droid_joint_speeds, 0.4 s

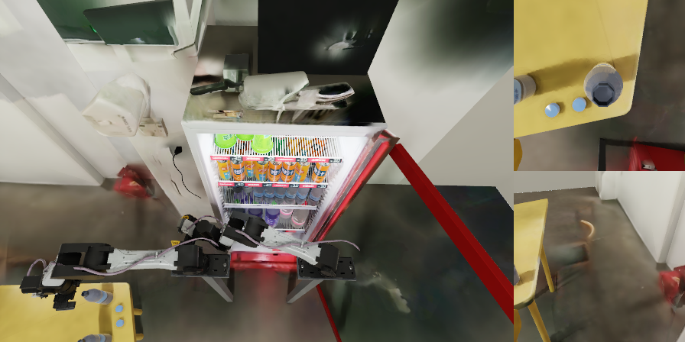R joints 72 176 101 62 -8 -2, 172 386 337, 16 96 -21, 99 -16 1, 94. L joints 98 162 116 -28 0 -1, -76 775 305, -4 28 -96, 99 14 0, 93. Camera -196 24 1419, 55 1 -84, 2 -100 0

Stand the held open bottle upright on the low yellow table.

[0.00, 0.00, 0.00, 0.00, 0.00, 0.00, 0.00, 0.00, 0.00, 0.01, -0.01, 0.00, 0.00, 0.00]
